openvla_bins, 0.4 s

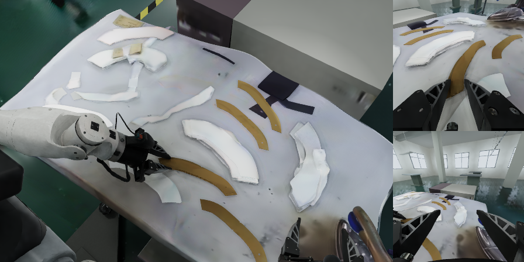R 233 189 720, 23 -67 71, 97 21 -11, 82. L -84 87 1037, 73 31 61, 8 85 -52, 30. Camera 945, 0 -53 -85

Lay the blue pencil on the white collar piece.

128 128 128 128 128 128 255 118 118 112 128 128 129 124
